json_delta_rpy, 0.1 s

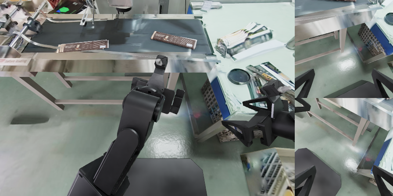R 371 -231 97, 56 43 -71, 61 -79 0, 99. L 453 -14 90, 68 -30 -67, -36 -93 5, 99. Base. Camera 219 26 445, 50 0 -86, 1 -100 0

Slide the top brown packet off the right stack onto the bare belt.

{"base": {"forward": 4.9, "left": -0.1, "turn_left": 0.0}}
